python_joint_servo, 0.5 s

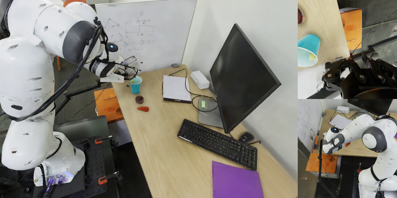R joints -1 23 55 -141 4 168 -37, 275 475 142, -10 37 -92, -98 13 16, 37. Camera 265 -341 821, 24 62 -74, 95 -31 4
arm.servo_j([-0.017, 0.399, 0.953, -2.458, 0.077, 2.937, -0.645])
arm.gripper.move(0.037)

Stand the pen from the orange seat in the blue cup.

arm.servo_j([0.461, 0.378, 0.641, -2.333, 0.048, 2.952, -0.200])
arm.gripper.move(0.038)
